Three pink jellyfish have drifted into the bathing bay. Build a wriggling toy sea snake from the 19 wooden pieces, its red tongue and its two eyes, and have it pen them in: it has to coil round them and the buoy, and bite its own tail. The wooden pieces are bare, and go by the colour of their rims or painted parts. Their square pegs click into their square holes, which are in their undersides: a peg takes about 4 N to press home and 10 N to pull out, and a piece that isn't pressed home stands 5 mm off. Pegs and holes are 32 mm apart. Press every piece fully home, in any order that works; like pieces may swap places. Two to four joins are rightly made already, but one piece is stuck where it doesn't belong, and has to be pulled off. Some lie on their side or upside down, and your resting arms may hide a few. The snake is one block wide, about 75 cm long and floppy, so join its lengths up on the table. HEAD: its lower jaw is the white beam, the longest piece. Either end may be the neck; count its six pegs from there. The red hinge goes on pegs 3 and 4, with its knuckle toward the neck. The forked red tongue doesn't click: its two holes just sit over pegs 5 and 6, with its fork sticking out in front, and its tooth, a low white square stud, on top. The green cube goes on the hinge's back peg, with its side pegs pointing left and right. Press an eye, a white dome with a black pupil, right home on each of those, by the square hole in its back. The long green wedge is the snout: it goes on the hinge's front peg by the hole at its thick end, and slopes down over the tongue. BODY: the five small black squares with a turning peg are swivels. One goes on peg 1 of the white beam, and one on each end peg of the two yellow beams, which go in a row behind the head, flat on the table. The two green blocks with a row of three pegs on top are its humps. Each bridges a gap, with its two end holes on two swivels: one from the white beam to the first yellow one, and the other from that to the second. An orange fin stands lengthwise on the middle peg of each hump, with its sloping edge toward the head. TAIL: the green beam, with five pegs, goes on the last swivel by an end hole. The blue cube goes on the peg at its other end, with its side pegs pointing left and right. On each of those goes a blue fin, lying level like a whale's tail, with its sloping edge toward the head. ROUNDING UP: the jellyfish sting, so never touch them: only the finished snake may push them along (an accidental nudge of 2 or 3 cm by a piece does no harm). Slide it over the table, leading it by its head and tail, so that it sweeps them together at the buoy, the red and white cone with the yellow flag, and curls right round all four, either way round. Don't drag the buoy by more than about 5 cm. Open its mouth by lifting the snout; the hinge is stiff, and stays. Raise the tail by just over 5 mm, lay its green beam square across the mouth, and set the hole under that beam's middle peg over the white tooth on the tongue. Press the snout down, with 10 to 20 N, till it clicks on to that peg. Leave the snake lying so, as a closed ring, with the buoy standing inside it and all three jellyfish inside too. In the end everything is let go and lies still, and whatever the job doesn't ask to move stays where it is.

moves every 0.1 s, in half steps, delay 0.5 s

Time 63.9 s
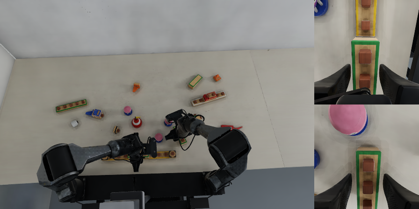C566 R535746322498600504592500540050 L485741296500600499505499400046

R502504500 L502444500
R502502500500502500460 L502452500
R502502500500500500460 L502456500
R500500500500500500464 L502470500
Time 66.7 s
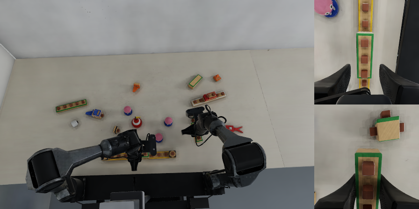C566 R557739323499600505598500518031 L484727296499600499505499400046

R500536504
R500522502
R498508502
R498502502
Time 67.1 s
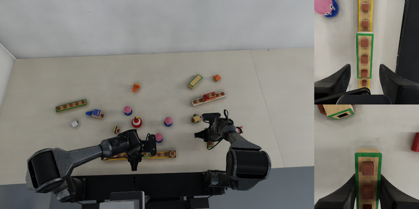C566 R570742318499600503600500505031 L484727296499600499505499400046

hold
hold
hold
hold
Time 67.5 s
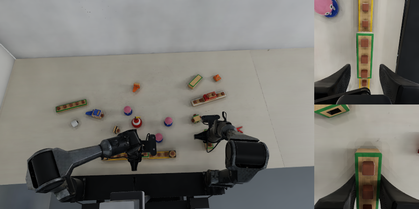C566 R571747318499600504600501505031 L484727296499600499505499400046

R498500502500498500516
R498500502500498500516
R498500502500498500513
hold
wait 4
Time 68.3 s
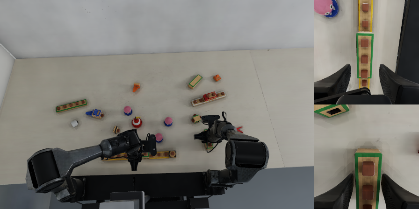C566 R571747318499600504600501505045 L484727296499600499505499400046

R502482504
R502464506
R502434506
R502412502
R506410524500518500506
R511418549498538500506
R511438581498558500500
R512456597498568500500
R513472603496572500500
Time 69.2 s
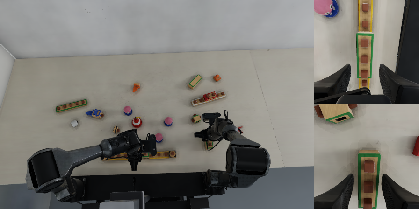C566 R570741319499600505600501506045 L484727296499600499505499400046

R513480603496574500500
R513486601496574500500
R511490599496576500500
R512494597498576498500
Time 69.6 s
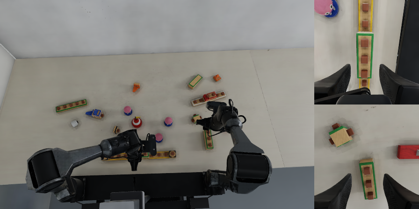C566 R571729330499600506599502485051 L484727296499600499505499400046

R512496595498576498500
R512502589498574498500
R513506583498572498500
R512514567498560498500
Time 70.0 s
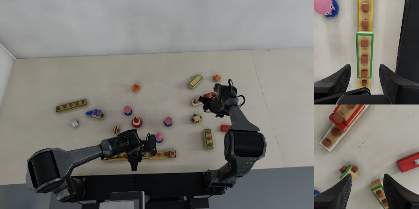C566 R573727348501600505584502446051 L484727296499600499505499400046

R511520553498550498500
R512534529498532496500
R513546511498518496500
R512546503500506496500
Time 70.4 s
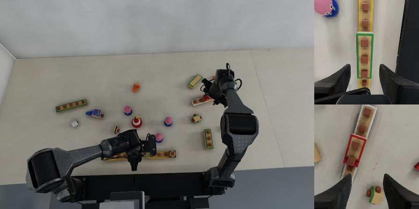C566 R574728365503600504555502417051 L484727296499600499505499400046

R510542503
R506526500
R506510498
R506502498
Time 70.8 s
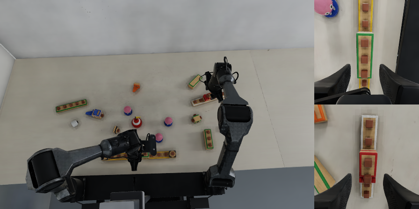C566 R575733373504600502532501405051 L484727296499600499505499400046

R506498498
R504498496
R504498496
R504498498
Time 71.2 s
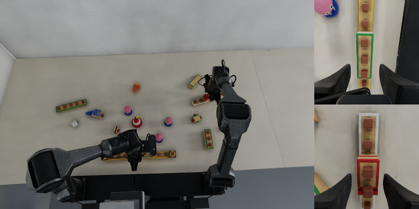C566 R576740373504600502531501405051 L484727296499600499505499400046

R504496500
hold
hold
hold
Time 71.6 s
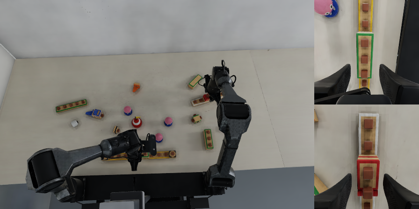C566 R576740373505600502531500405051 L484727296499600499505499400046

R498512502
R498528504502500502500
R500540504
R500548502
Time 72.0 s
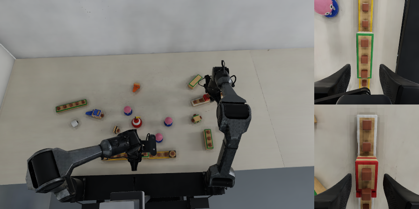C566 R576740373506600502531500405051 L484727296499600499505499400046

R498542500
R498532500
R498520500
R498514498
R498510498
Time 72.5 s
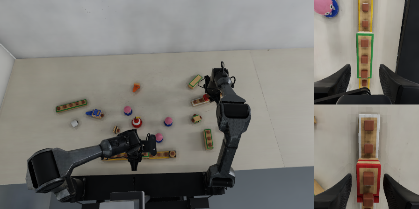C566 R577743374506600503531502405051 L484727296499600499505499400046

R498510498
R498510498
R498510498
R498506498498500502460
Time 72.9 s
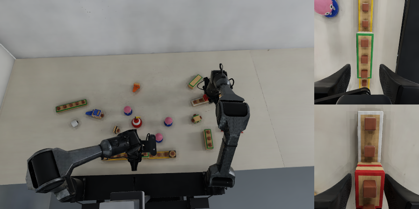C566 R577747374506600504531502405051 L484727296499600499505499400046

R498504498498500502460
R500500500500500500464
R500500500500500500470
R500500500500500500469
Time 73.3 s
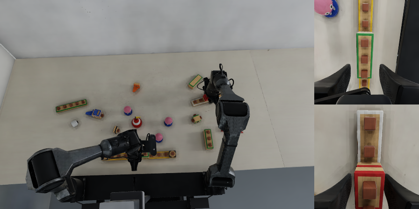C566 R577747374505600503531501405051 L484727296499600499505499400046

R500500500500500500469
hold
hold
hold
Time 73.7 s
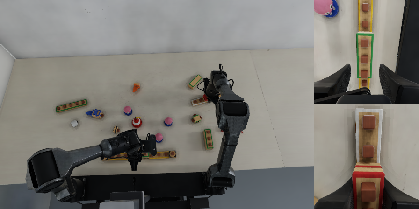C566 R576748374505600503531501405031 L484727296499600499505499400046

hold
R498480500 L493502514498502500506
R498460498500498500490 L486506529496506500505
R473446484500484500490 L473510546496510498500
R450434473500468500490 L466512554494514496500
R421442449502450500490 L456518565492518493500
R403458427500436500490 L447522575493520491500
R400474413500430500490 L437524578495522490500
R404482413502428498490 L431524578497524490500
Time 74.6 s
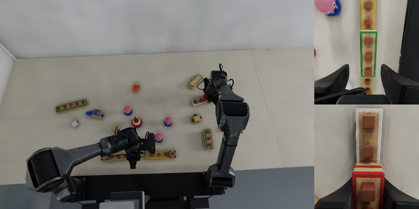C566 R576747373505600502531500405031 L483727299499600498503498400051

R416486408506428500490 L427524571499524488500
R424488405506428500490 L425524567501522488500
R435490399506426500490 L432522556501518488500
R441492396506428500490 L439522546501516490500
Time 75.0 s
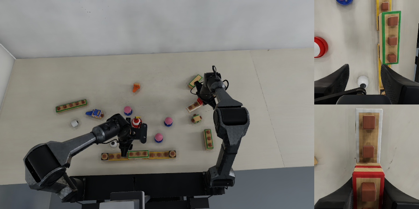C566 R564739364504600502556499417031 L474728310502600495493495400051

R453496395506428500490 L456528531501512492500
R463498397506430500490 L466536524500510494500
R474508410506438500490 L487544511500506496500
R481518423506446502490 L500546502
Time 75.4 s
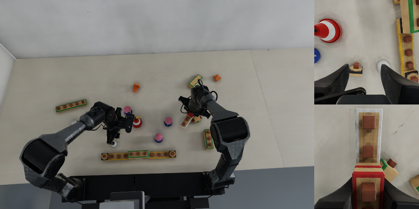C566 R550738347502600503584499446031 L462731323508600494481496402051

R487532451506464502490 L506534498
R492542475504478502490 L506520498
R492542493504490502490 L504512500
R496542500504494502490 L504510498
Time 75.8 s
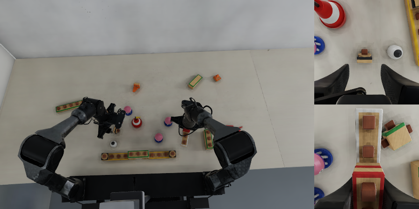C566 R543738328501600504599500484031 L454735328511599495473498404051

R496526500 L504508498
R498512500 L504508498
R498504500 L502506498
L502504498
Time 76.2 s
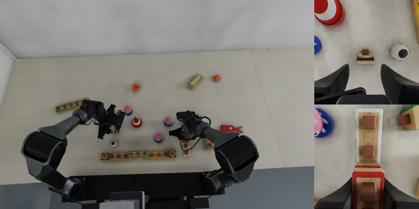C566 R541745320500600505600500504031 L453739329512599496473499404051

hold
hold
hold
R498500500500500500516 L502518498
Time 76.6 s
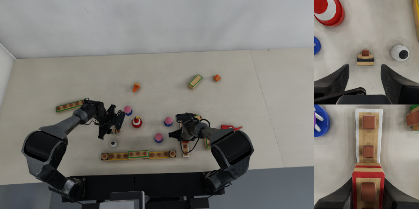C566 R541748320499600506600501505031 L454739329512599495473498404051

R500500500500500500516 L504536498
R500500500500500500513 L508546499
L510546499
R500486500 L508534501
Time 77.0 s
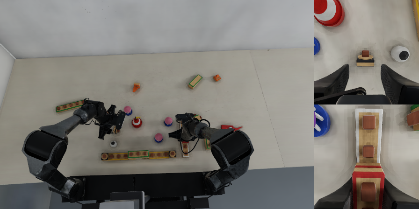C566 R541748320499600506600501505031 L454740328512599495473498404051

R500470500 L506522500
R502452500 L504510500
R502438502 L502504500
R500438504
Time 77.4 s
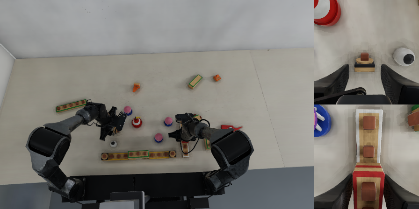C566 R541748320499600506600501505046 L454745328512599494474497404051

R500442504
R500450502
R500456502
R500470502 L502500500500500500460
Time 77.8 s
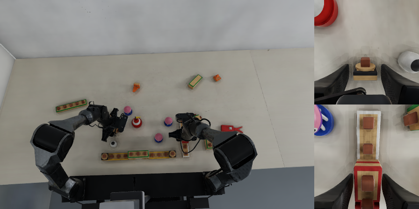C566 R541744319499600506600501505046 L455749328512599495474498404051

R500480504 L502500500500500500460
R500486504 L500500500500500500464
R500488504 L500500500500500500470
R500488504 L500500500500500500470
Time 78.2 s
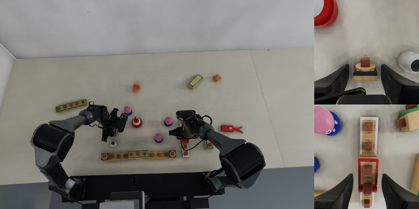C566 R541736319499600506600501506046 L455749328512599495473498404051

R500488506 L500500500500500500470
R500490504
R500494504
hold
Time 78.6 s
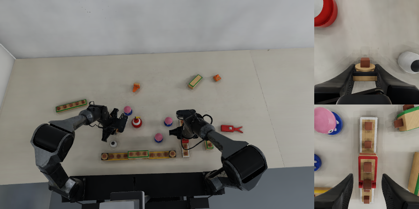C566 R541735319499600506600501506046 L455749328512599495473498404031

hold
hold
hold
R488494499494504506505 L502480500
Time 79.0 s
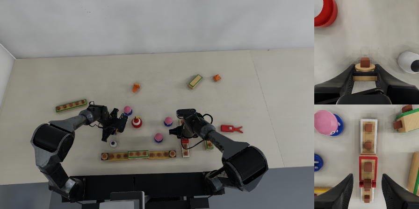C566 R541733320499600506600501506046 L455749328512599495473498404031

R476490500489508513505 L502462500
R454478505482510525500 L512434505498496494490
R437472506476510534500 L519412509499494492490
R415454516473508550500 L534388508497490486490
R398440525474506562500 L546374505493486480490
R393422539481504569500 L564370496490482469490
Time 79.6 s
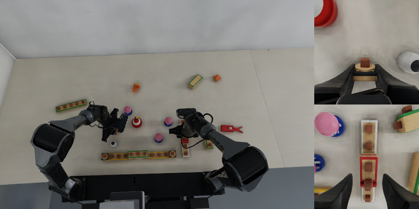C566 R540732320497600505600503504049 L455749328512599494473498404031

R395410549489502571500 L579374491488482463490
R412412550496498564500 L599410495485478453490
R429420547500498556500 L616444504484474445490
R441442536503496544500 L615468512486474445490
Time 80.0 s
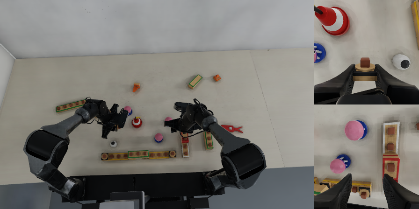C566 R529726323475597495597525496050 L459736329517598494476498403031

R446460528504496534500 L609480521488476445490
R453490515501498520500 L588484526493480453490
R458514505499500510500 L573486525495484462490
R472520500 L555486520496488470490
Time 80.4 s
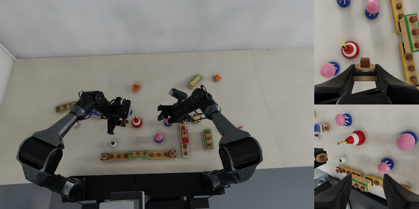C566 R513711332440580491580559493050 L473719329539592491487495401031

R486518501 L543488517496490474490
R494514500 L533488514497492480490
R496514498 L527490514499492482490
R498514498 L517492509499494488490
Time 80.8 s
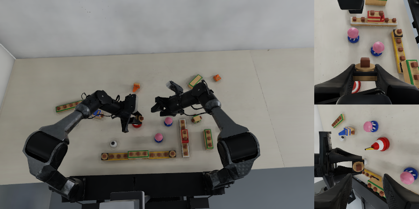C566 R505705337427568493568573495050 L490717332564576492499490400031

R498514498 L510494505500498494490
R498512498 L504496500
R498508498 L502496500
R498504498 L502496500
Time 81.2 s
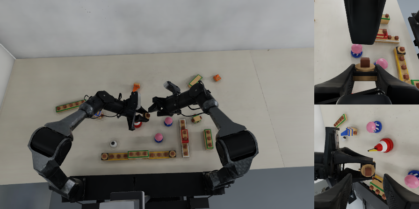C566 R503705337426567493567574495050 L497716335574567494503488401031

R500502500 L502496500
L502496500
hold
hold
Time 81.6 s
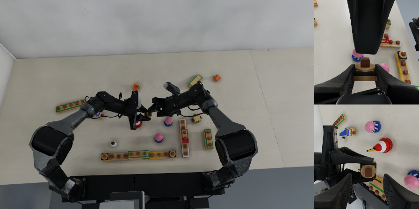C566 R503707337426567493567574494050 L498715335577564495505487401031

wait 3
R488510497
R476522494498498500500
R468530492
R468530494
R476522496
R482516499
R490508499
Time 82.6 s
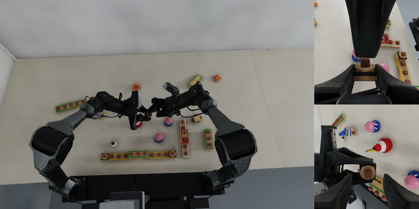C566 R502708336426567492568573494050 L498715335577564495505487401031

R496504498
hold
hold
hold
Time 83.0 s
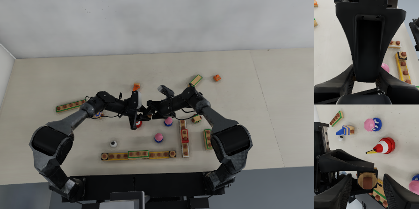C566 R497712336426567491568573494050 L498715336577564496505487401031

hold
R500500498500500500460
R500500500500500500460
R500500500500500500464
R500500500500500500470
R500500500500500500470
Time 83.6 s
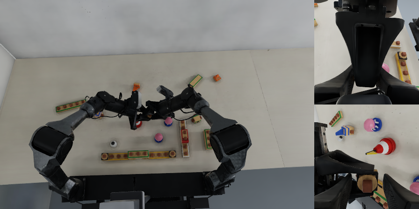C566 R496713335426567491568573494050 L498715336577564496505487401031

R500500500500500500470
hold
hold
hold
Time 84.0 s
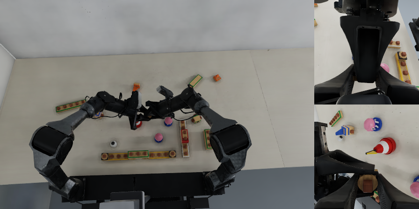C566 R496713335426567491568573494030 L498715335577564495505487401031

hold
L498500500500500500516
L498500500500500500516
L500500500500500500513
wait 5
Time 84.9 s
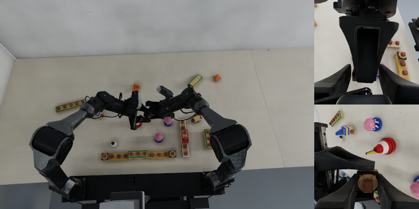C566 R496713335426567491568573494030 L498715335577564495504487401045

hold
L482486505
L465472508500498498500
R500480500 L439450506
R500460500 L420440503
R523472487501500492490 L404468500491488515506
R548488475501496486490 L400502497482476527506
R577522453498494474490 L398538499473460538500
R600548437494492466490 L396560501469450542500
R613560425493492461490 L391566507471440542500
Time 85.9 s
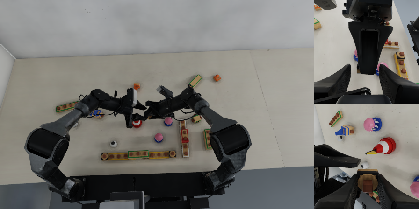C566 R496713335427567492568573493030 L493709337578562496505488401045

R615560421493492461490 L387564511477436543500
R616554420493490461490 L385556512483434541500
R616552420495490462490 L383550514487432539500
R614548419495490462490 L379540516494430536500
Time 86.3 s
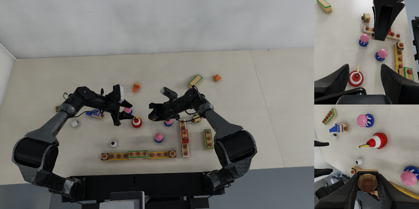C566 R504713331433574491574567494030 L478708337570572501521481404051

R610544419494490464490 L377534516498428534500
R595540432496492470490 L379524516504428530500
R580538445496494474490 L381516516508430527500
R548544471499496484490 L398514519513440521500
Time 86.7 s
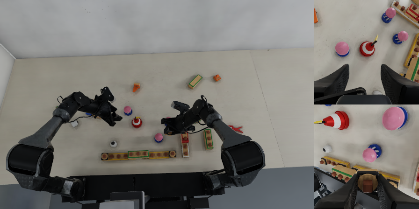C566 R522723317451586484587549496030 L461717337550586510556477420051

R523550489501498492490 L416514520513450515500
R510550501 L452532523511470511500
R506546502 L480546527508486507500
R504530502 L494552526504496504500
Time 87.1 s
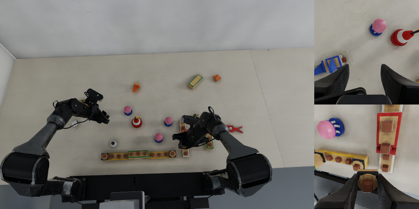C566 R538730304469592477595532500030 L442722339527594522585488449051

R502514502 L497552520
R502506500 L499536512
R502502498 L500522506
R504502498 L500512502
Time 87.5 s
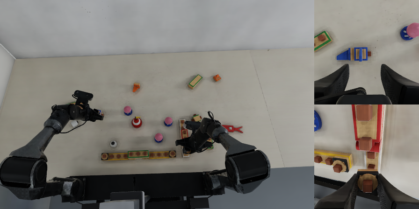C566 R543738301474594477596527501030 L431725342513594532596496472051

L500510502
L500510500
L500510500
L500508500
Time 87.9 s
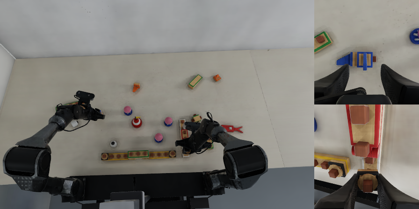C566 R543740301474594477596527501030 L430732345511594533596497474051

L500504500
hold
hold
hold
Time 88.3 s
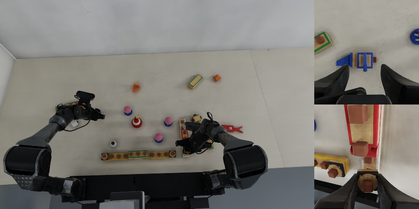C566 R543740301474594477596527501030 L430732345511594533596498474051

R502504500
R506510500
R504510500
R500506500502498498490
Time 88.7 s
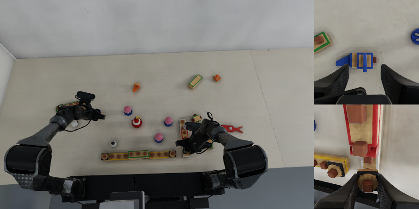C566 R543740301474594477596527501030 L430733345511594533596498474051

R494502500
R490502497
R490500495
R490500495
R492500495
R494498496
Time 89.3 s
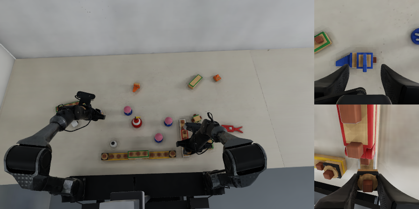C566 R544742301474594477596527502031 L430733345511594533596498474051

R494498496
R494500498
R494500498
R494502498
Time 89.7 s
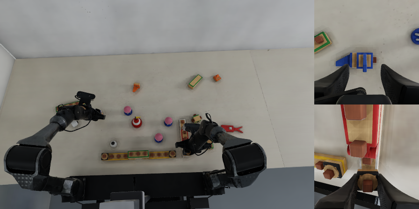C566 R543742300475594477596526503031 L430733345511594533596498474051

R496502500
R496504500
R496504500506502494490
R496506500513502489490
